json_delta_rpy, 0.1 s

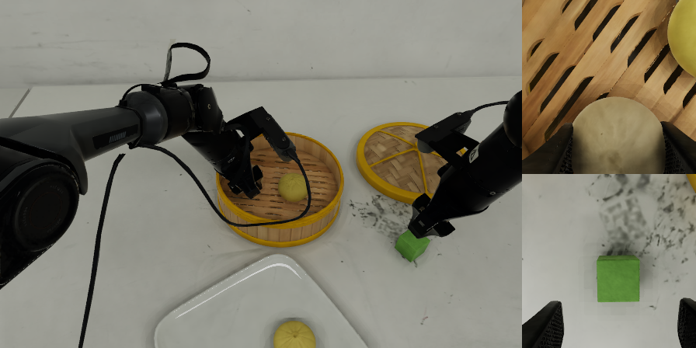R 332 -196 99, 21 14 -97, 55 -83 1, 61. L 464 66 50, 30 -31 -90, -88 -46 -14, 43. Camera 14 47 526, 69 -1 -72, -2 -100 -1

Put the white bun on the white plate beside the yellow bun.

{"right": {"grip": 0.59}, "left": {"position": {"x": 0.0, "y": 0.5, "z": 9.9}, "grip": 0.38}}
